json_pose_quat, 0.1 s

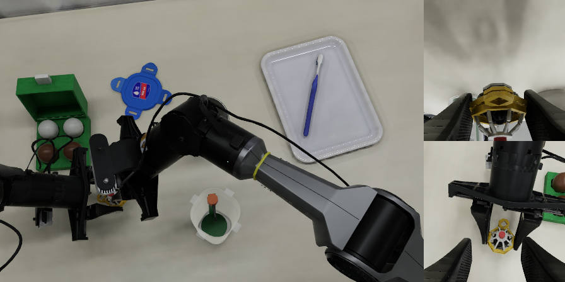R 279 147 176, -10 59 -80, 99 14 -2, 41. L 284 176 57, -3 -71 -70, 100 -5 1, 43. Camera 90 17 914, 31 -4 -95, -13 -99 0
{"right": {"position": [0.279, 0.147, 0.176], "rotation": [0.244, -0.623, -0.716, -0.201], "gripper": 0.041}, "left": {"position": [0.284, 0.176, 0.057], "rotation": [0.269, 0.669, 0.636, -0.276], "gripper": 0.043}}

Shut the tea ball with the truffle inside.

{"right": {"position": [0.262, 0.102, 0.226], "rotation": [0.254, -0.648, -0.685, -0.216], "gripper": 0.075}, "left": {"position": [0.277, 0.145, 0.044], "rotation": [0.199, 0.742, 0.590, -0.248], "gripper": 0.036}}
